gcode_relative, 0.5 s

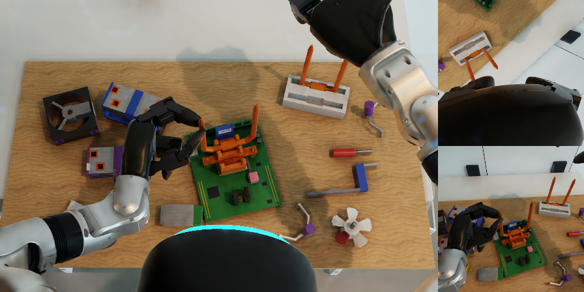R 423 -87 252, 39 26 -88, 46 78 43, 38, tips -31 60 136, -31 105 128, -56 40 57. L 322 60 140, 38 -93 3, 93 38 3, 7, tips -1 76 128, 3 89 130, 43 42 57. Camera 0 0 859, 38 4 -92, 9 -100 -1

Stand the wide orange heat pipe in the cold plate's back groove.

T1 G91 G1 X0.0 Y0.0 Z0.0 A0.0 B0.0 C0.0 S44.2
T2 G91 G1 X-0.2 Y0.1 Z-4.4 A0.0 B0.0 C0.0 S0.0
